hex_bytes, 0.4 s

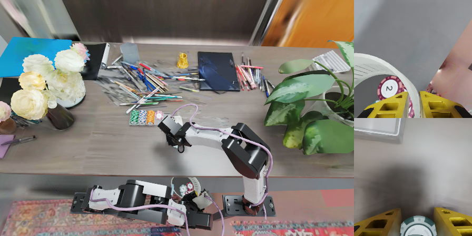R 17 856 404, -8 90 43, 98 0 17, 30. L 114 962 156, 35 71 61, 60 34 -73, 10. Camera 869, 2 86 52, 100 -2 0

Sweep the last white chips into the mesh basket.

56681C6DE80180480AAF4800800800800800800F2F
